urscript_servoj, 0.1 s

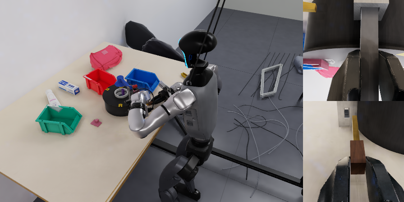R joints -2 -38 17 -15 24 4 37, 237 -40 36, 48 85 -21, 87 -49 -1, 12. L joints -51 60 -38 -33 73 -45 -49, 288 78 89, 63 -30 -72, 44 90 1, 14. Camera -285 827 881, 40 -66 -64, -85 -52 0
servoj([-0.0414, -0.6630, 0.3054, -0.2679, 0.4209, 0.0617, 0.6408]) # right
rq_move(219) # right
servoj([-0.8968, 1.0451, -0.6602, -0.5752, 1.2786, -0.7921, -0.8548]) # left
rq_move(212) # left

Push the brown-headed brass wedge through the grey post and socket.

servoj([-0.0919, -0.6192, 0.3520, -0.1942, 0.3821, 0.0231, 0.6608]) # right
rq_move(255) # right
rq_move(255) # left
